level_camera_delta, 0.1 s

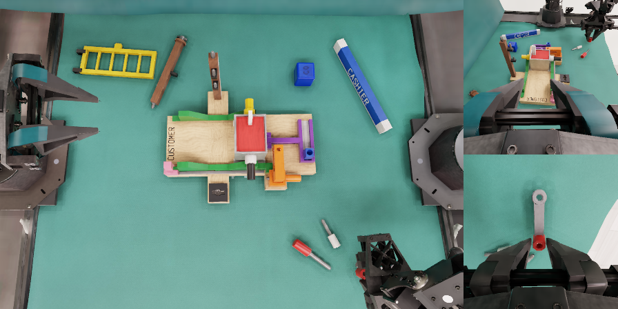R 247 636 -94, -3 100 -2, 11 -2 -99, 18. L -206 426 153, 93 35 8, 9 0 -100, 40. Camera 673, 0 98 22, 100 0 0

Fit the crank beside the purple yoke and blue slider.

R493464525498527501482 L500500500500500500501
